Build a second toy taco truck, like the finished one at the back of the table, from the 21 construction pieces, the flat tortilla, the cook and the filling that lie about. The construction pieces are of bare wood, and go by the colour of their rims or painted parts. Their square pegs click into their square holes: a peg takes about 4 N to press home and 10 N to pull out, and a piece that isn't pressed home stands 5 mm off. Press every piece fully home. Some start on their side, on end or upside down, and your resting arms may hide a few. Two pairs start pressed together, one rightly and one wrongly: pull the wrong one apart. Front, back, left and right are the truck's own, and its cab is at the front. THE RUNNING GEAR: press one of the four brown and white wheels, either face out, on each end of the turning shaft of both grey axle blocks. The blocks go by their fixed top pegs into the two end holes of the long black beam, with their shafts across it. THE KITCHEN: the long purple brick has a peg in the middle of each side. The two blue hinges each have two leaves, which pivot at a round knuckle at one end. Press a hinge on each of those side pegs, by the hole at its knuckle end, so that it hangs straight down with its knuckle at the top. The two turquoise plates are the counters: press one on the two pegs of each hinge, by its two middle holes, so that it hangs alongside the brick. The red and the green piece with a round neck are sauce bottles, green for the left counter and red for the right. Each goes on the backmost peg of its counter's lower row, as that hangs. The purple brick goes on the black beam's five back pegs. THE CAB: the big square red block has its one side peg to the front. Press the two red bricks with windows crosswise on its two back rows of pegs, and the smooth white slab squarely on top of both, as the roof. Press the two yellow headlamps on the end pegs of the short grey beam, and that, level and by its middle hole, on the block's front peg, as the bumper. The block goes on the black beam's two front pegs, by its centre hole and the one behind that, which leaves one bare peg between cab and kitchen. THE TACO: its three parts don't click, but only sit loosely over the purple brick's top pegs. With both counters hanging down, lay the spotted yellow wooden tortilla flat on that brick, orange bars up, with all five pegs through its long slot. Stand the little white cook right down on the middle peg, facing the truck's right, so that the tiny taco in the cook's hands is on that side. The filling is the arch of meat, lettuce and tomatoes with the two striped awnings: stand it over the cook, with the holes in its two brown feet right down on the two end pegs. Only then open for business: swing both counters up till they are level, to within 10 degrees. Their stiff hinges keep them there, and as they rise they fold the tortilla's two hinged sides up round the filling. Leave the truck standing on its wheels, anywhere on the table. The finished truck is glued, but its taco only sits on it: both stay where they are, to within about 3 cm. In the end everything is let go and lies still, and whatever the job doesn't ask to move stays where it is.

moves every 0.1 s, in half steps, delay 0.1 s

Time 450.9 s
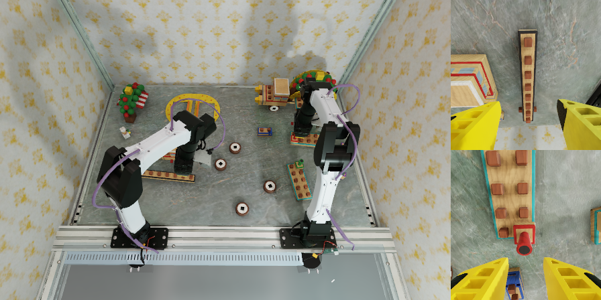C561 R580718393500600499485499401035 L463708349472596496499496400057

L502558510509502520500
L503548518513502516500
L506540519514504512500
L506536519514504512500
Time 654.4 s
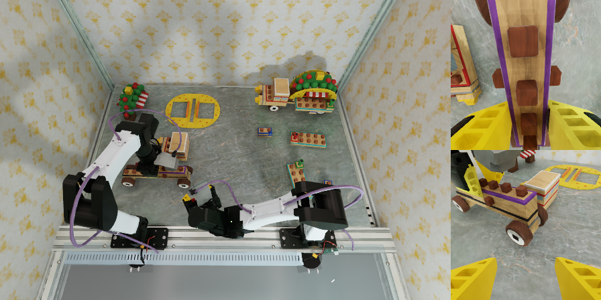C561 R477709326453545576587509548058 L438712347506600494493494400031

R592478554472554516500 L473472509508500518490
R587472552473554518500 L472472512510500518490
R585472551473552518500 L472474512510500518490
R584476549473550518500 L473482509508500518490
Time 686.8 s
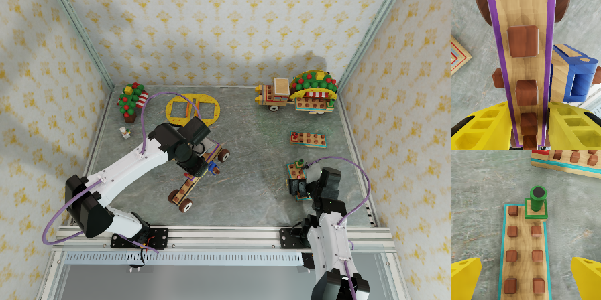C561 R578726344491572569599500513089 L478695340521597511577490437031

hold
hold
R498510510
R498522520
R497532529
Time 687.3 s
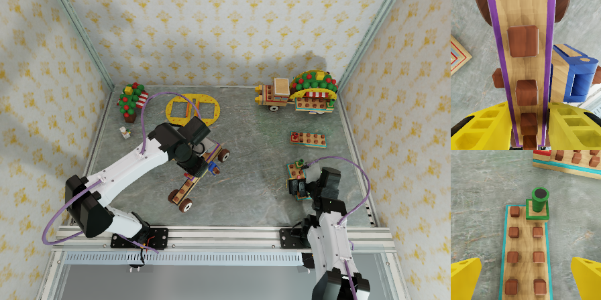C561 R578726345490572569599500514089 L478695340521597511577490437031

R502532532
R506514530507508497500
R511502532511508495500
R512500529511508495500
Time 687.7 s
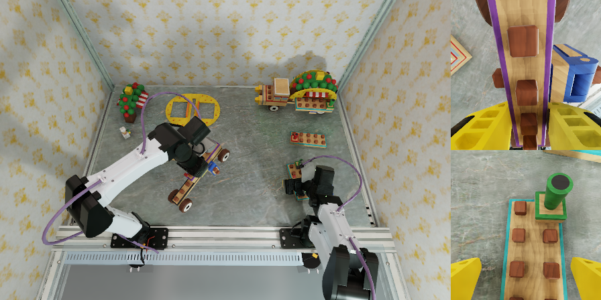C561 R576733347487574566599502517090 L478695340521597511577490437031

R512506528507508497500
R509512520503508497500
R510508519505508496500
R510506519505508496500
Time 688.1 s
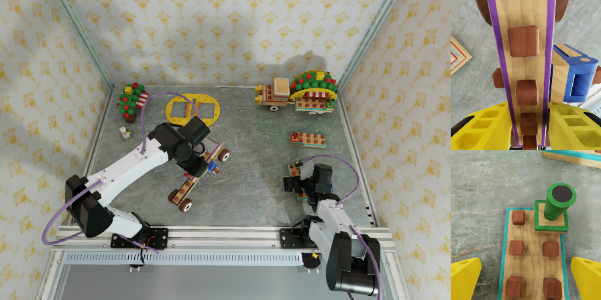C561 R575734350487573567599502517090 L478695340521597511577490437031

R512508519505508496500
R510504513505506496500
R510500509505506496500
R511496506505506496500
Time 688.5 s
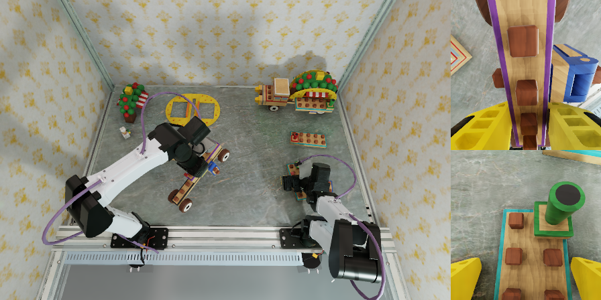C561 R575736352487573567599502516090 L478695340521597511577490437031

R510500504501506497500
R510502502501506497500
R509502501499506498500
R506502500
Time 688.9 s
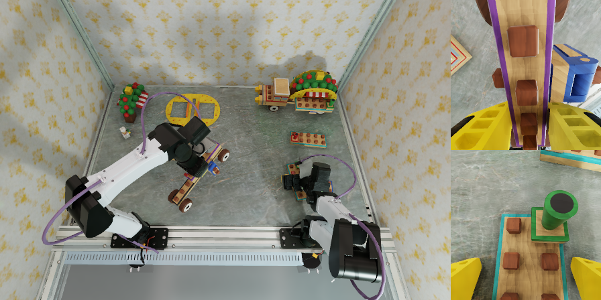C561 R576736353489572569599501515090 L478695340521597511577490437031

R504502498
hold
hold
R499502498500500500460
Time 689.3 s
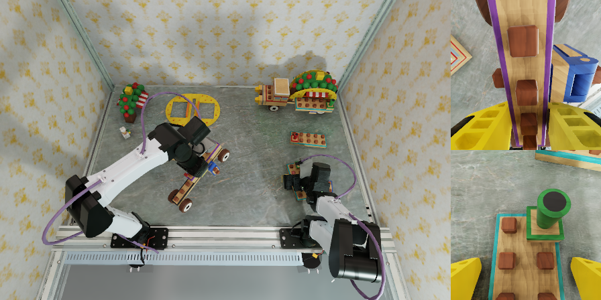C561 R577736353490572569599501513090 L478695340521597511577490437031

R499502498500500500460
R499502498500500500460
R497502499500498500460
R497502499500498500460
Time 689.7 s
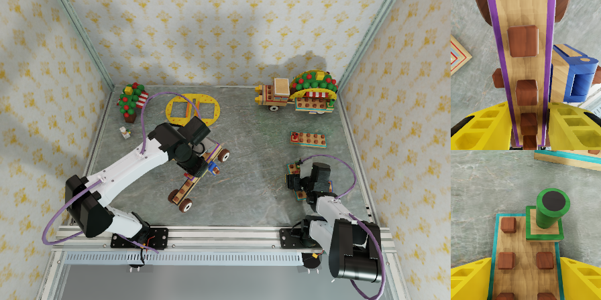C561 R577736353491572569599501513063 L478695340521597511577490437031

R497502499500498500460
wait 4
L506482504506488489490
L512464508513478479490
R499484498 L527452517520468470490
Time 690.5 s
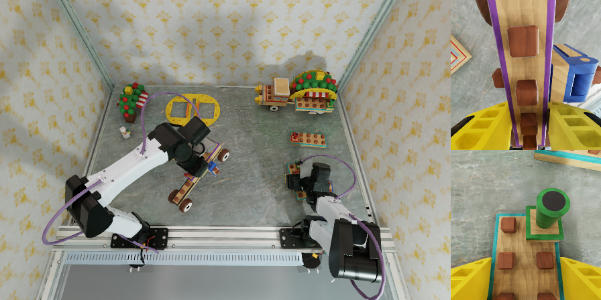C561 R577736353491572569599501513063 L478695341521597511578490439031

R499466498 L539440525526462463490
R499450498 L550444531529460460490
R502438504 L560452533528460458490
R501418508 L559462536527462460490
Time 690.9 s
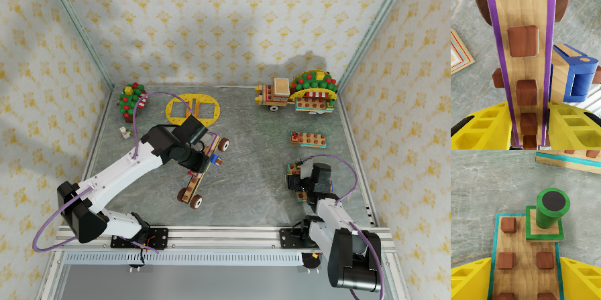C561 R576733352490572569599500513063 L482689343530593523586484452031

R500404504 L554468536526466463490
R498396501 L550470535526468463490
R498424496 L538472529522476471490
R496430491492502501490 L540468529524476470490
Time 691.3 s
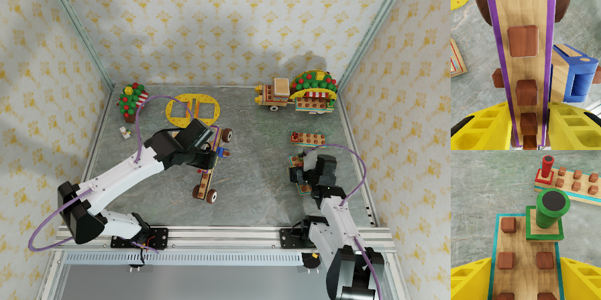C561 R576719355490570571599500515063 L488688346535587534590477464031

R493428490490504502490 L543466530525476468490
R490404498494504502490 L548466532528474464490
R496416500 L538468527524478470490
R493420499499492503490 L544462533528474464490
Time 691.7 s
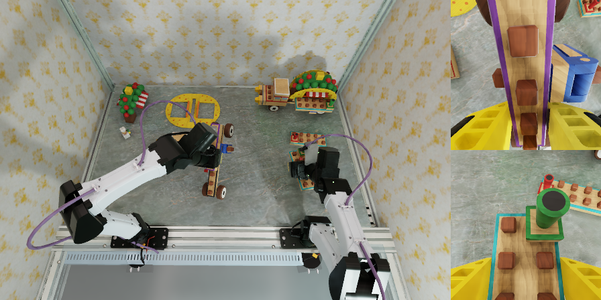C561 R574709355489571569599500516063 L492688349538582542592472472031

R487424495497480503490 L554460540531468461490
R488430497499480503490 L547464534528472464490
R479422502502468506490 L554464540531468461490
R473428498501458508490 L559470547532464458490
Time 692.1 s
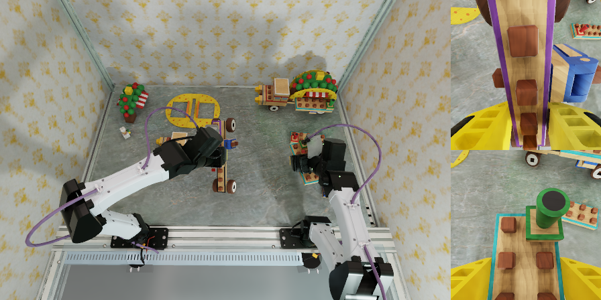C561 R573699356484570570598500522063 L497686351540575553591465480031

R464418502502450510490 L567478550533458456490
R455408506507444510490 L570480553534456453490
R443410504507440510490 L568478554537454449490
R441412503507438512490 L564472553538452447490
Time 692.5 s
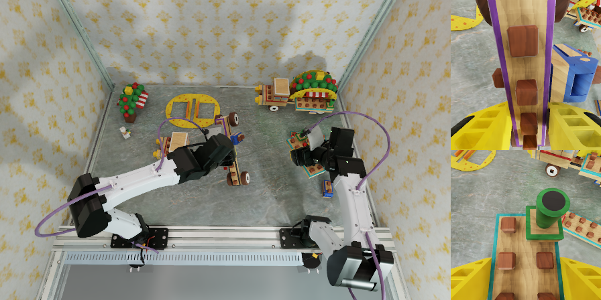C561 R569690359469570564591503541063 L505689356539565565589456490031

R436418503507438512490 L559470553539450444490
R434424502505440513490 L558470549539450442490
R426430501506440515490 L553474547539450442490
R422432500506438515490 L548478543539450442490
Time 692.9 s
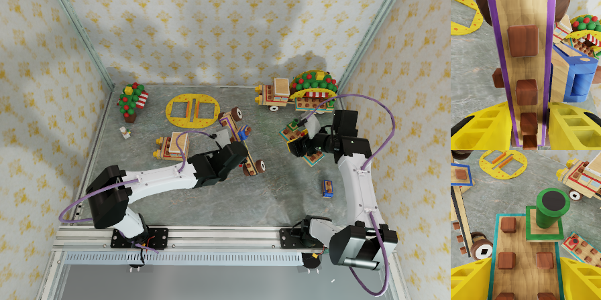C561 R562681364451567555577505563063 L515692362534550579583444500031

R416438501506438515490 L542482539539450442490
R416442501504440516490 L539480536539450442490
R416448501505440517490 L536478533540448440490
R418452500503440518490 L534472529541448437490
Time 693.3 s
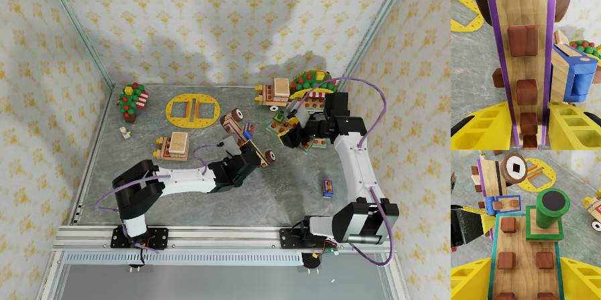C561 R551675369435564540556505583063 L522700367524537590573433508031

R418460502503440518490 L530472524541448437490
R418464500503440518490 L521476519541450437490
R417472498503442518490 L512488512539450438490
R420476497501442519490 L505498507537450439490
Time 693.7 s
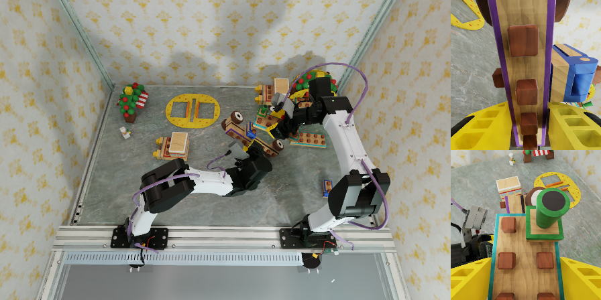C561 R538674374424561522531504595063 L528705372510520597558419510031

R422484496499442518490 L497506499536450441490
R426490494499442518490 L492510492534450442490
R451486482496458517490 L486496488525462452490
R467488473494466516490 L483482485518474466490
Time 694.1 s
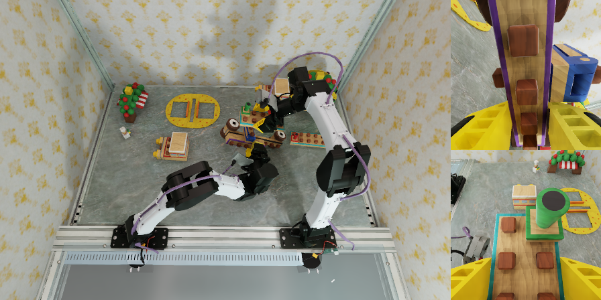C561 R526676380419559503504500600063 L531711375493505600539408508031

R476484469492472517490 L484472483511484476490
R473486477492472517490 L491474484509490481490
R468496476489470515490 L496482484506494489490
R476500473488478514490 L498486486505496491490
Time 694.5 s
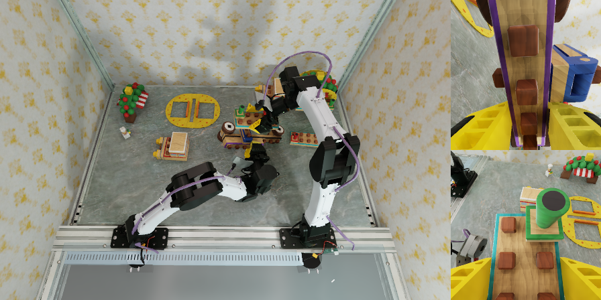C561 R522679380418557493490497599063 L529710375485501599530405506031

R483498470488486514490 L501490487504498494490
R489490470488492514490 L501496491
R492488471486496513490 L500500496
R492486475488496514490 L500504500
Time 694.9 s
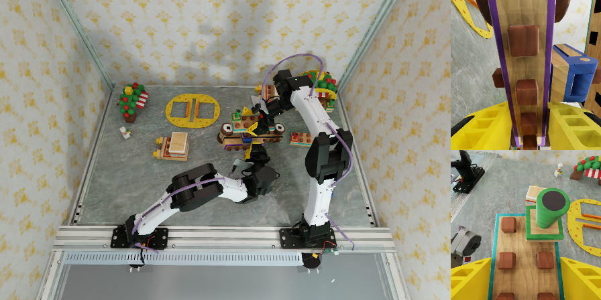C561 R520683379419557487483498599063 L529707373484499599526403504031

R491486480490498513490 L500508500
R490486481490498513490 L501508502
R490486481493498514490 L501508502
R490480482493498514490 L501508502
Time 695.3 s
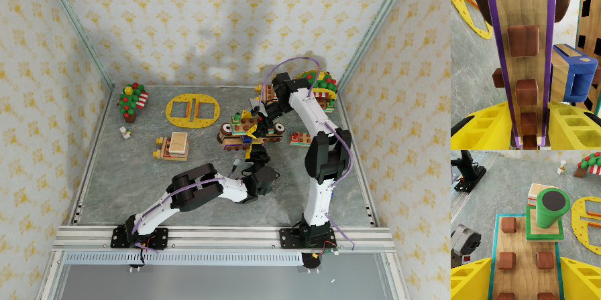C561 R520686379419557486482500598063 L529707373483499599525403503031

R492474482493500514490 L501508502
R493468483493500514490 L501506502
R495466483492500512490 L501504502
R496464480492500512490
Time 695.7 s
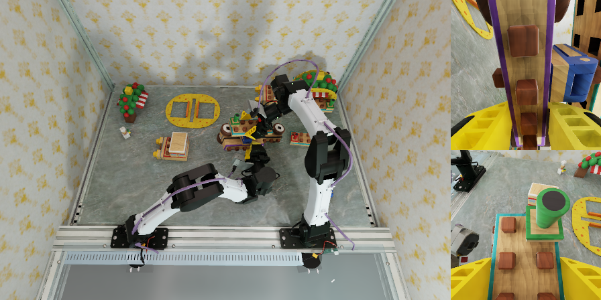C561 R519688379419556485482500598063 L529708373483499599526404504031

R496464480492500512490
R497466482493500509490
R499470481492500508490
R500474485493500505490
